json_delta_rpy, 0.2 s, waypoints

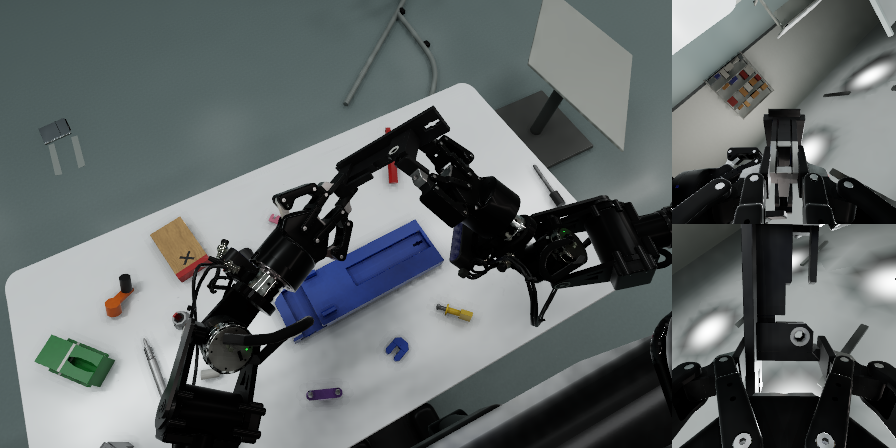R 405 -78 364, 72 54 44, -69 65 32, 63. L 430 6 294, 45 -89 6, 67 38 64, 24. Camera 136 167 847, 40 -20 -89, -45 -89 0

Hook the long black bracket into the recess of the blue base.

{"right": {"position": {"x": 0.0, "y": 0.0, "z": 0.1}, "rotation": {"roll": -0.1, "pitch": 0.0, "yaw": 0.0}, "grip": 0.32}, "left": {"position": {"x": 0.1, "y": -0.1, "z": -0.1}, "grip": 0.00}}
